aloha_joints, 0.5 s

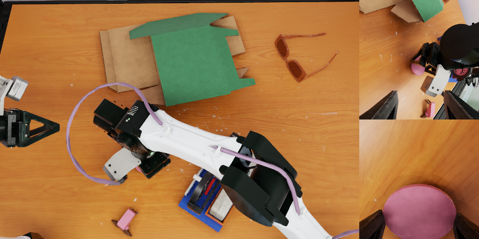R joints 58 134 111 -63 0 -71, 245 91 21, 3 4 -100, 77 64 5, 67. L joints 25 87 69 -84 55 48, 263 273 193, 24 -79 -57, -40 -61 68, 45. Camera -7 -6 850, 40 2 -92, 0 -100 -2
[0.441, 1.519, 1.211, -1.462, 0.964, 0.843, 0.49, 1.010, 2.346, 1.933, -1.108, 0.003, -1.248, 0.72]

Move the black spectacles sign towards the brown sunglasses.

[0.441, 1.519, 1.211, -1.462, 0.964, 0.843, 0.49, 1.008, 2.349, 1.929, -1.141, 0.002, -1.250, 1.00]
